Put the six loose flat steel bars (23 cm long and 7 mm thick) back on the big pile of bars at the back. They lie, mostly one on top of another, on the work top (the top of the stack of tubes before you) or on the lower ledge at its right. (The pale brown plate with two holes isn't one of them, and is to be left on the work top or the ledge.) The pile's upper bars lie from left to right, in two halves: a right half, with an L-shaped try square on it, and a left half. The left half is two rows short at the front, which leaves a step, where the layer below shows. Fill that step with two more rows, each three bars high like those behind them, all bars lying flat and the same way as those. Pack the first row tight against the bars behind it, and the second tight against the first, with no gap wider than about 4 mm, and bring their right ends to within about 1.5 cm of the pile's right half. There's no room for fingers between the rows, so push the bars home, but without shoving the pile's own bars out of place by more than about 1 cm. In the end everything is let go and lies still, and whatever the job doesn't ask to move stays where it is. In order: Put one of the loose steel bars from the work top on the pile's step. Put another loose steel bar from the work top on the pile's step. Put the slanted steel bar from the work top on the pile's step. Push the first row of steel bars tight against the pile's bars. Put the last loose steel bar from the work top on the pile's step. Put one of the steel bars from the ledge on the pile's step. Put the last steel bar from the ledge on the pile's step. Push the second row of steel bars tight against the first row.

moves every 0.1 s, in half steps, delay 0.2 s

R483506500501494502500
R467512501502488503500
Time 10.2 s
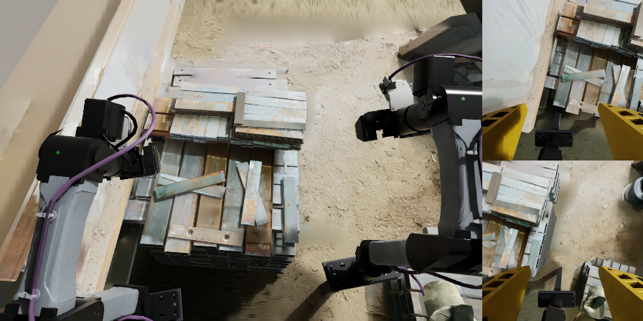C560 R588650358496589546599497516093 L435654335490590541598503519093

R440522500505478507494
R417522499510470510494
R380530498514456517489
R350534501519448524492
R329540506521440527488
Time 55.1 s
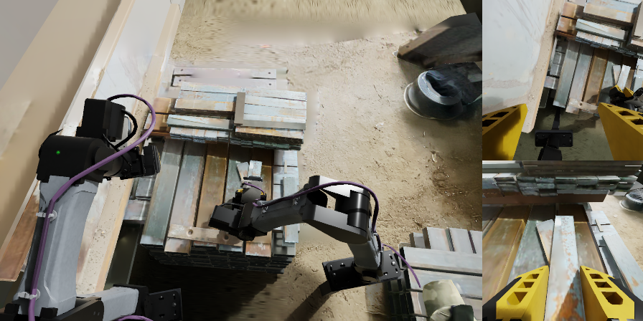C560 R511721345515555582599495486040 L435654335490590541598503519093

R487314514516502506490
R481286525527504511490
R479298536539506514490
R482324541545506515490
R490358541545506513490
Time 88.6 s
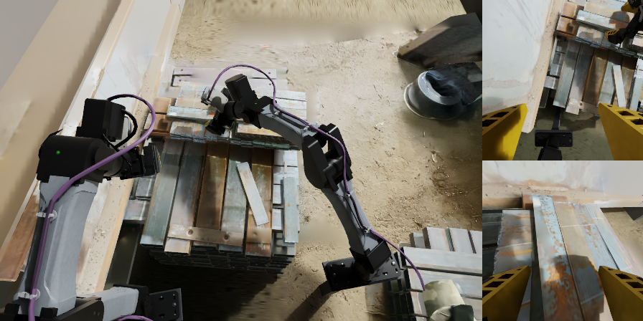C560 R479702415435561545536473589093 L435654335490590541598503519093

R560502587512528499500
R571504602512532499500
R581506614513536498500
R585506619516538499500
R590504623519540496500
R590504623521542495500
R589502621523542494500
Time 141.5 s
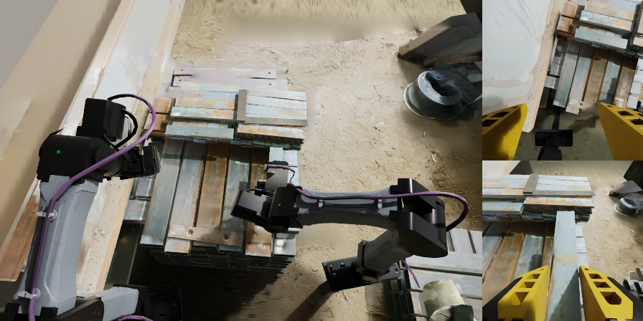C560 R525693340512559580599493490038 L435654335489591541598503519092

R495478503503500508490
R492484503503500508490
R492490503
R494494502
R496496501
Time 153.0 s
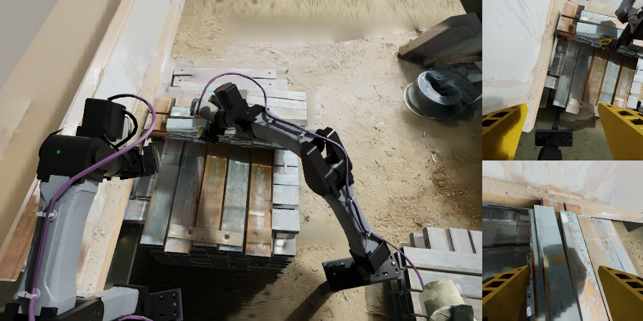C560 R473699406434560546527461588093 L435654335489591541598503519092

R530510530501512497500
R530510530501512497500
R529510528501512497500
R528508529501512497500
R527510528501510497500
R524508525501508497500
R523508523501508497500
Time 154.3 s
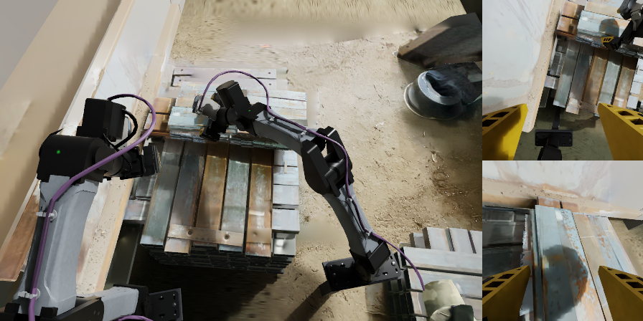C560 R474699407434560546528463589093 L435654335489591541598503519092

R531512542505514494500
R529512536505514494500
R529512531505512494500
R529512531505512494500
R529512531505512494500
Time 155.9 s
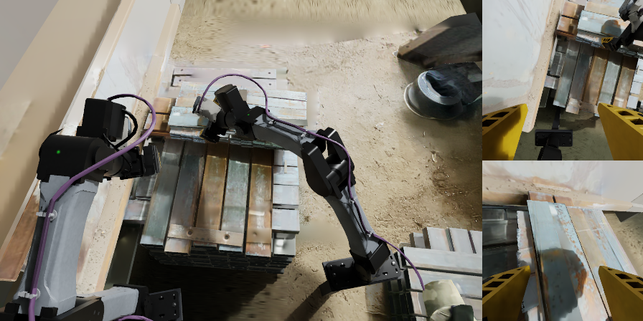C560 R476699399443563552535461585093 L435654335489591541598503519092

R562410319471466525500
R566432321466460528500
R565454324462458529500
R552464335462458529500
R542462342464458529500
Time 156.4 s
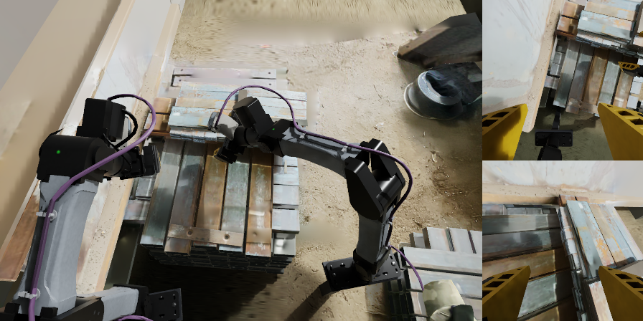C560 R493689376435565539530475592093 L435654335489591541598503519092

R529462359469460526500
R522466370473462524500
R512474387476466519500
R507484398477470513500
R499488413482474510500
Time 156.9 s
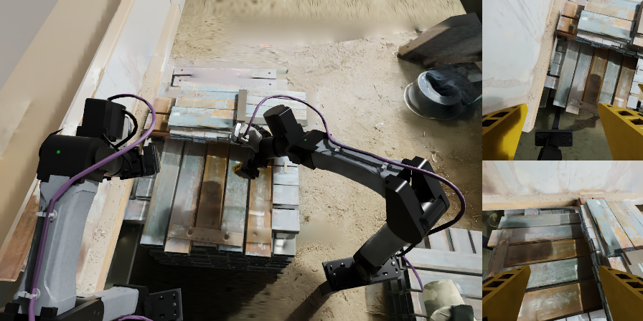C560 R503685362424561524522489597093 L435654335489591541598503519092

R495490423484476509500
R494490429486478507500
R494488431487478506500
R495490433487480506500
R495488433489480505500
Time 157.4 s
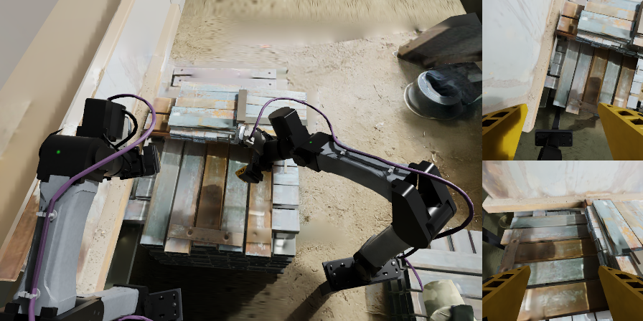C560 R503685360423560520520492598093 L435654335489591541598503519092

R493490441489482505500
R491492455491484504500
R490500468494488502500
R495504482496494501500
R497502492
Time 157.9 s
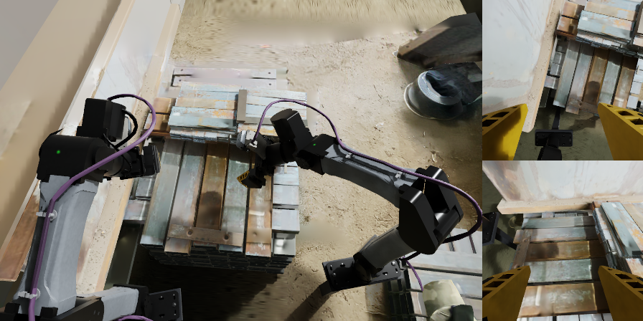C560 R503683353420559512513498599093 L435654335489591541598503519092

hold
hold
hold
hold
hold
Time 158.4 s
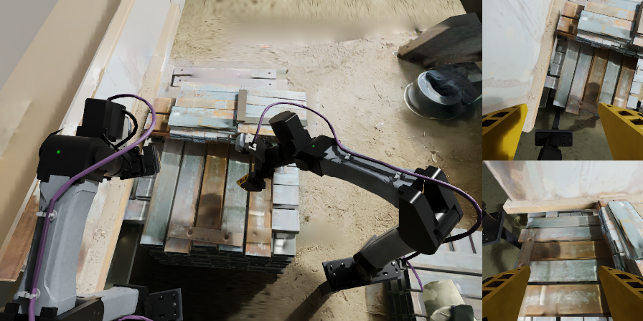C560 R503684352420559510512499599093 L435654335489591541598503519092

R499498503
R499498503
R499498503
R501498504
R501498504
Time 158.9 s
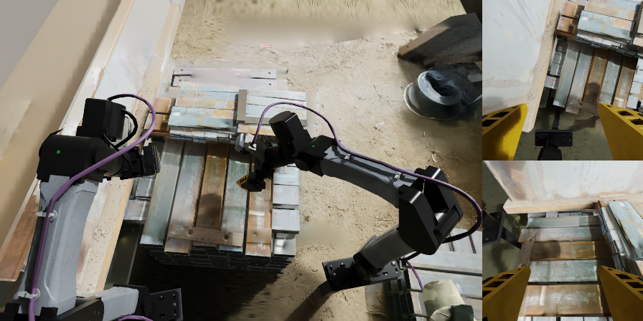C560 R503684352420559510511499599093 L435654335489591541598503519092

R501498504
hold
hold
hold
hold
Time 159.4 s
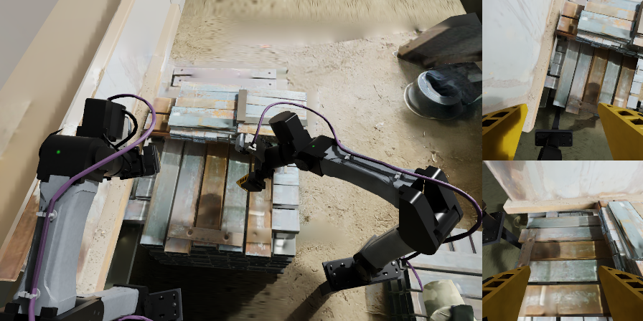C560 R503684352420559510511499599093 L435654335489591541598503519092

done
